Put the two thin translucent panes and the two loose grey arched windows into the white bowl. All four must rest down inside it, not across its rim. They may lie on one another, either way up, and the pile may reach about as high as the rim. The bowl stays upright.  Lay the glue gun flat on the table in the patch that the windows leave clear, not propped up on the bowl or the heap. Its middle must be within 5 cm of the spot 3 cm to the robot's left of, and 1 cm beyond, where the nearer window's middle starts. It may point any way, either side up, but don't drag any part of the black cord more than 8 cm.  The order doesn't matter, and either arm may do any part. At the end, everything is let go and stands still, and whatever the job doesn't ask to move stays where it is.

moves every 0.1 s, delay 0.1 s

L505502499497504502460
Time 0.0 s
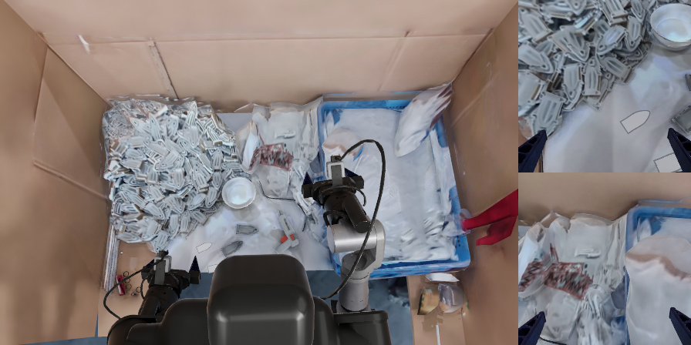C570 R549772354486556581599501517104e561769248 L439807298509560580600498491104e429741181

L509505498494509505460
L513506499493513507460
L515508499491514508469
L516508499491515508482
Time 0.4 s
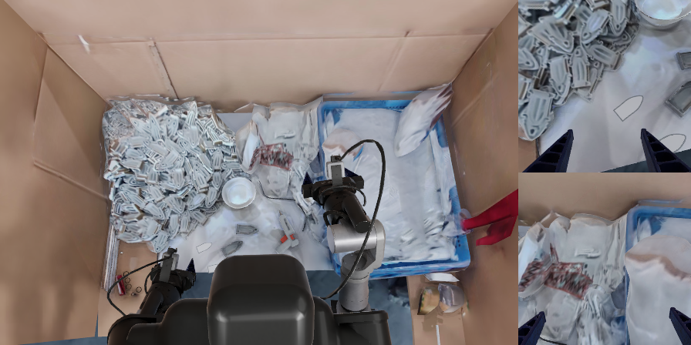C570 R549772354486556581599501517104e561769248 L444810296514570570597506475047e424744186

L516507500491515508493
L515509499491515508500
L515509500491516508500e479518530
L514510499490516508500e480518533
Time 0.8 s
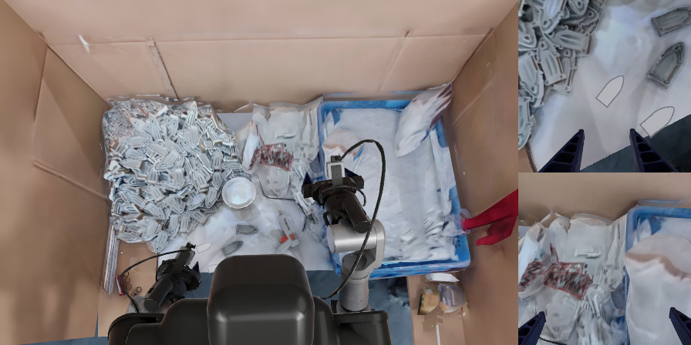C570 R549772354486556581599501517104e561769248 L450814295519581556587512453040e417751196

L514511499491515508500
L514512499491515508500
L512513499490515508500
L512512500491515508500
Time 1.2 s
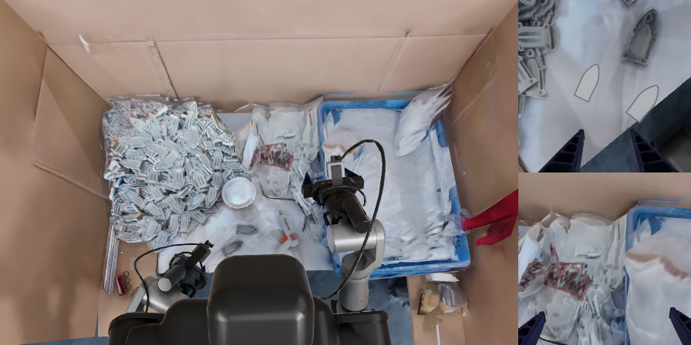C570 R549772354486556581599501517104e561769248 L455819294519589542575514436040e413758208

L511513499491516508500
L511514498490516508500
L510515499490515508500
L511515499490515508500
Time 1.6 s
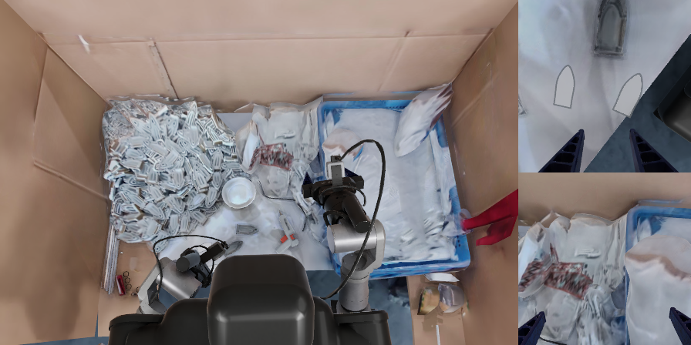C570 R549772354486556581599501517104e561769248 L458825293515596525557512419040e413763224

L510515499490514508500
L506509500494509504500
L504508500496507504500e498500522
L504510499495508505500e498499524
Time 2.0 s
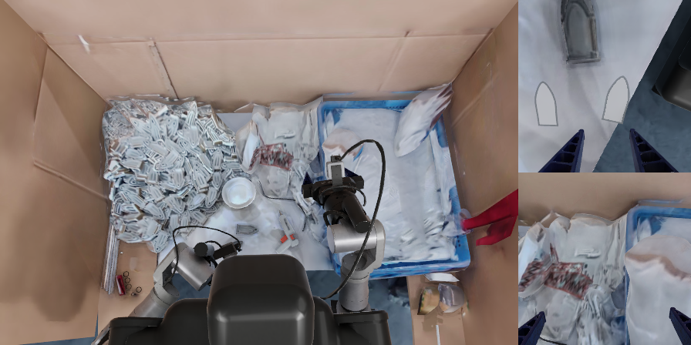C570 R549772354486556581599501517104e561769248 L462830292509599512541507409040e416766237

L504509500495509505500
L503507499496506503500
L503506499496505502500
L502506499496504502500
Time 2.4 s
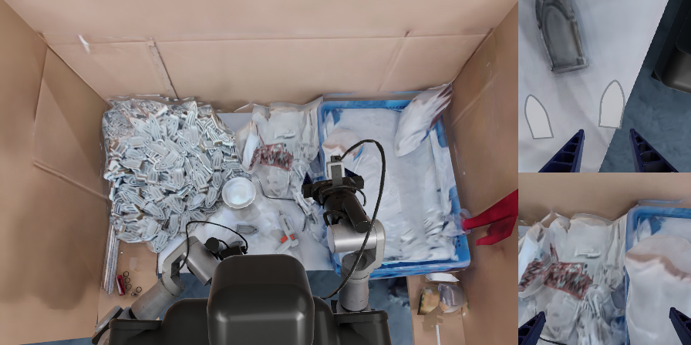C570 R549772354486556581599501517104e561769248 L463833292504600505532503405040e417766244

L502505500497504503500e498497517
L503505499497505503500e496496518
L501505500498505503500
L501503500498503501500
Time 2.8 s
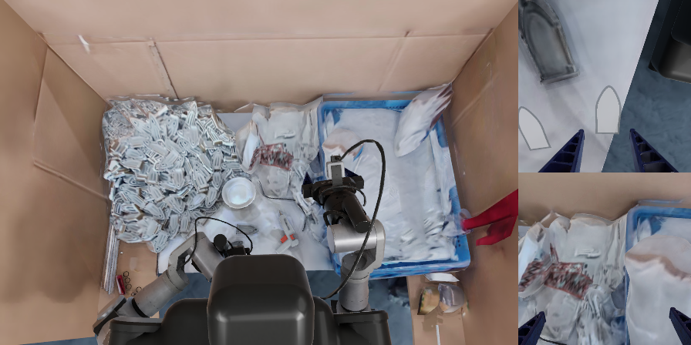C570 R549772354486556581599501517104e561769248 L464835292500600501526501403040e417765249

L500501500
L500500500
hold
Le497498504
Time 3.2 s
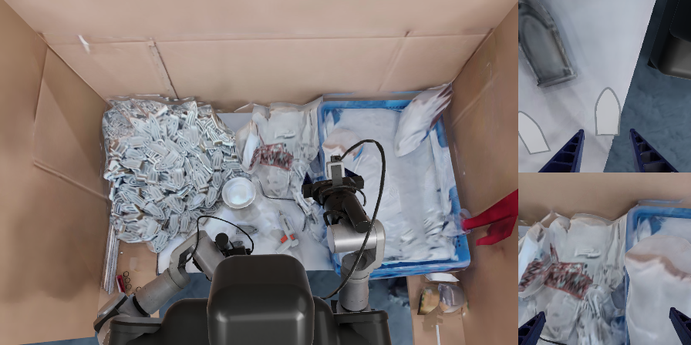C570 R549772354486556581599501517104e561769248 L464835292500600500525500403040e418765251

L499505499
L498509500501501501500e499500500
L498510499
L498508498
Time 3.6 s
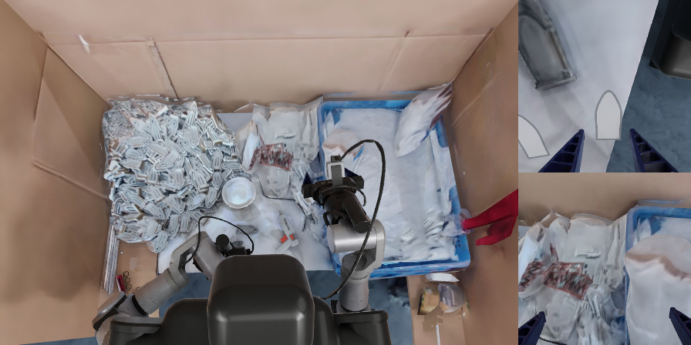C570 R549772354486556581599501517104e561769248 L464838291500600501524501403040e417765251

L499505499
L499505499499501500500
L499506499e494496506
L499506499e494496507
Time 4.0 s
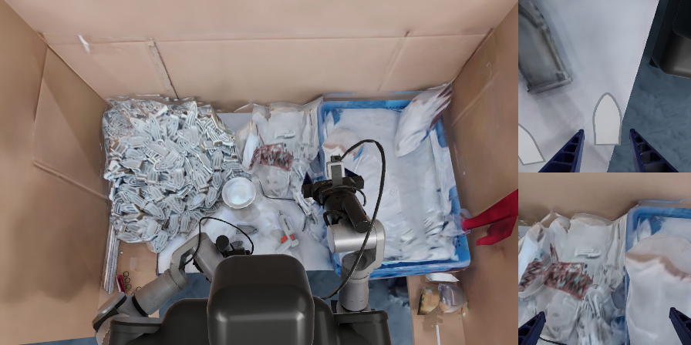C570 R549772354486556581599501517104e561769248 L464840291500600500524500403040e417765251

L497505500500501501500
L499503499
hold
hold
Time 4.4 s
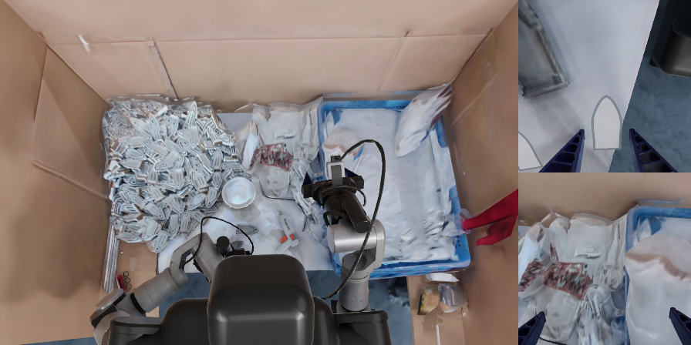C570 R549772354486556581599501517104e561769248 L463841291500600500523500403040e416764252

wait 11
L499502500500501500478
L499502500500501500478
L500501498500500500487
L499501497
